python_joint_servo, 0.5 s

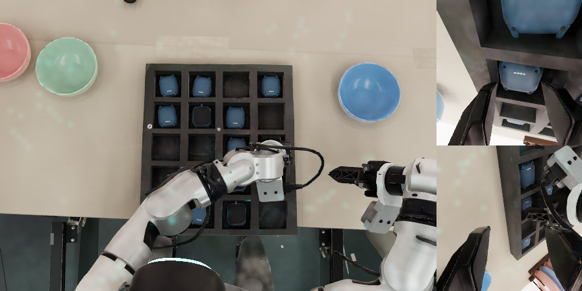R joints -96 -86 87 33 -107 -82 -74, 251 -260 138, 14 58 -81, 5 81 59, 48. L joints -90 -10 -59 55 56 -22 -65, 322 -137 40, 40 -13 -91, -6 98 -16, 41. Camera 102 -36 987, 22 1 -97, 6 -100 0
right.servo_j([-1.682, -1.505, 1.515, 0.575, -1.876, -1.430, -1.289])
right.gripper.move(0.048)
left.servo_j([-1.566, -0.178, -1.029, 0.965, 0.979, -0.391, -1.137])
left.gripper.move(0.041)

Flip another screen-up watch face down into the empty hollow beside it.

left.servo_j([-1.616, 0.005, -0.919, 0.752, 0.855, -0.487, -1.371])
left.gripper.move(0.043)
